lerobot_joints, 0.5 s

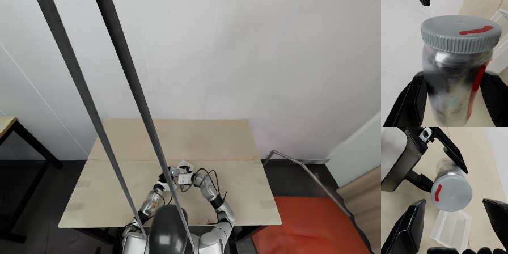R joints -52 -37 29 -7 -1 22 50, 358 5 140, 45 74 -50, 79 -7 61, 66. L joints -23 26 -23 -8 32 11 -10, 390 57 103, 90 -42 -7, -27 -44 -86, 52. Camera -79 -41 1030, 67 0 -75, 4 -100 3
{"right_j1.pos": -51.5, "right_j2.pos": -36.8, "right_j3.pos": 28.8, "right_j4.pos": -7.2, "right_j5.pos": -1.2, "right_j6.pos": 22.1, "right_j7.pos": 49.6, "right_grip.pos": 77, "left_j1.pos": -23.5, "left_j2.pos": 26.5, "left_j3.pos": -22.8, "left_j4.pos": -7.6, "left_j5.pos": 32.4, "left_j6.pos": 11.5, "left_j7.pos": -9.8, "left_grip.pos": 61}

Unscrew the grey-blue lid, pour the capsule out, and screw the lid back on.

{"right_j1.pos": -52.9, "right_j2.pos": -33.9, "right_j3.pos": 31.1, "right_j4.pos": -3.5, "right_j5.pos": -2.7, "right_j6.pos": 20.7, "right_j7.pos": 48.4, "right_grip.pos": 76, "left_j1.pos": -23.5, "left_j2.pos": 26.5, "left_j3.pos": -22.8, "left_j4.pos": -7.6, "left_j5.pos": 32.4, "left_j6.pos": 11.5, "left_j7.pos": -9.8, "left_grip.pos": 13}
